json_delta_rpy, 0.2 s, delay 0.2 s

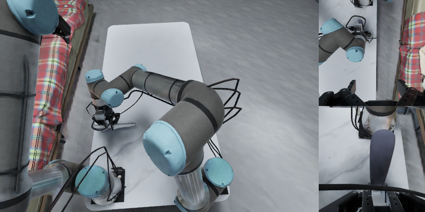R 275 229 109, -31 1 -95, 0 100 0, 26. L 378 306 568, 29 0 -96, 0 100 0, 88. Camera -138 -11 961, 52 -3 -85, -7 -100 -1

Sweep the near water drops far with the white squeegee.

{"right": {"position": {"x": 10.5, "y": -0.4, "z": 0.4}, "grip": 0.01}}
